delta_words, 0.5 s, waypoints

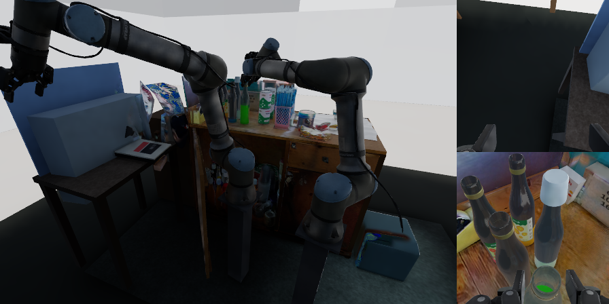R 107 239 1406, -36 72 59, 86 0 52, 44. L -623 156 680, -51 86 7, 18 3 98, 88. Camera 1201, 0 45 89, 100 0 0

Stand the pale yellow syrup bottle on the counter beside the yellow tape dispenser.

R right 18 up 11 near 40 tipaway 2 tipleft 2 open 1 L right 0 tipaway 0
